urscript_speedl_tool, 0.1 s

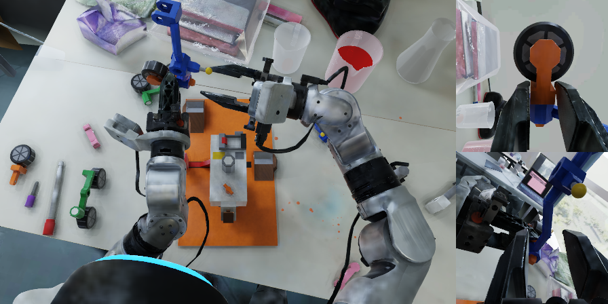R -25 403 270, -97 -2 25, 21 -61 76, 26. L -90 460 306, -1 -4 100, 5 -100 -4, 18. Camera 682, 0 93 37, 100 0 0

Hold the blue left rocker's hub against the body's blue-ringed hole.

speedl(in_tool([0.000, 0.000, 0.000, -0.02, -0.04, -0.08]), a=5) # right
rq_move(171) # right
speedl(in_tool([0.004, 0.005, 0.002, -0.02, 0.03, -0.04]), a=5) # left
rq_move(242) # left
